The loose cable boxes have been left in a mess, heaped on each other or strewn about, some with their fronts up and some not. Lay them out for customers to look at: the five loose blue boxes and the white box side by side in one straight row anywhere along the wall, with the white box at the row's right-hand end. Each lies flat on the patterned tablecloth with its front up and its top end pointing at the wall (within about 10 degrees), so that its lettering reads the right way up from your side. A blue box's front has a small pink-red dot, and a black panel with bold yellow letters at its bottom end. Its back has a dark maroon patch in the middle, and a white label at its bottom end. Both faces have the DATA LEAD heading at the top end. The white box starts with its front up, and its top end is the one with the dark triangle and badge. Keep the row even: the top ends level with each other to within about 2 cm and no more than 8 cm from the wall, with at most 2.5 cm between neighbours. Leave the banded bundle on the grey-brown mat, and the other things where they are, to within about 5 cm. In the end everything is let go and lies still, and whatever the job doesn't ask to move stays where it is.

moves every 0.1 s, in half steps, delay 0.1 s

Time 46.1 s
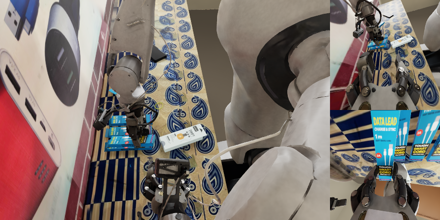C550 R479681370507598479510520597041e492556429 L498651333483528594597523511057e527555268

R497524486515486514500e501532476
R502520483509490508500
R499518486509490508500
R498516487509490508500
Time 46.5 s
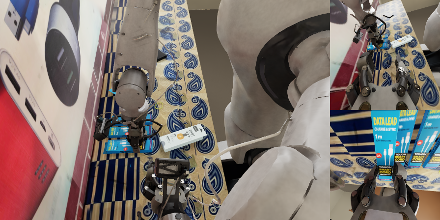C550 R478685369498600490500510600041e493561423 L498651333483528594597524511057e527555268

R498514490509492508500e500524492
R500514492506492508500e497526497
R504514487503494506500
R500512492507494507500
